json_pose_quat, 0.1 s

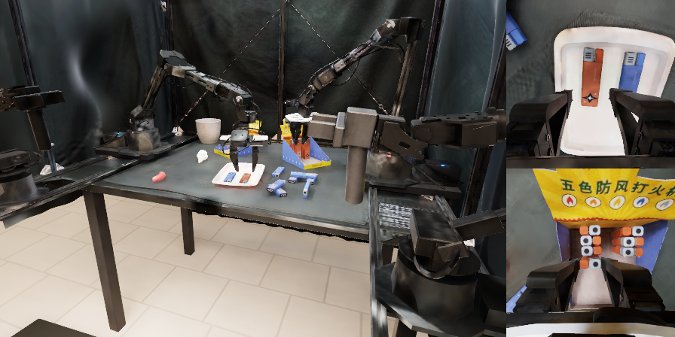R 145 -156 83, 23 25 -94, 72 -70 0, 24. L -123 -36 41, -1 0 -100, -26 97 0, 43. Camera -979 -378 350, 89 33 -32, 35 -94 0
{"right": {"position": [0.145, -0.156, 0.083], "rotation": [0.069, -0.907, -0.384, -0.158], "gripper": 0.024}, "left": {"position": [-0.123, -0.036, 0.041], "rotation": [0.003, 0.129, -0.992, 0.001], "gripper": 0.043}}

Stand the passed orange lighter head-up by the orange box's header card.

{"right": {"position": [0.147, -0.154, 0.079], "gripper": 0.000}, "left": {"position": [-0.122, -0.035, 0.022], "rotation": [0.000, 0.134, -0.991, -0.007], "gripper": 0.042}}
